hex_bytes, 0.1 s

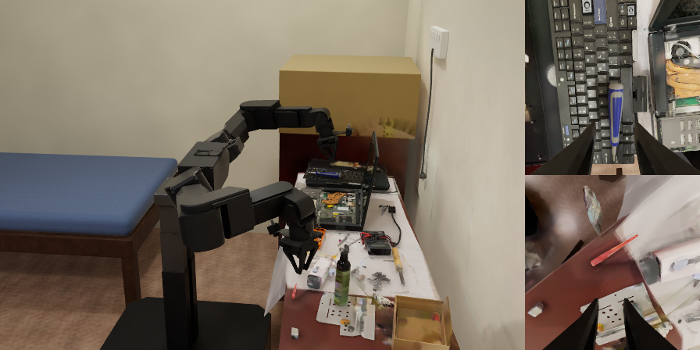R 103 721 1263, 6 100 -3, 68 -2 74, 24. L 279 677 2068, 28 96 -4, -27 4 -96, 37. Base. Camera 807, 0 34 94, 100 0 0

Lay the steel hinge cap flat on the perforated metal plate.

8AD8C082A7FA8407A9C2E8008008008008008009F98008007FD
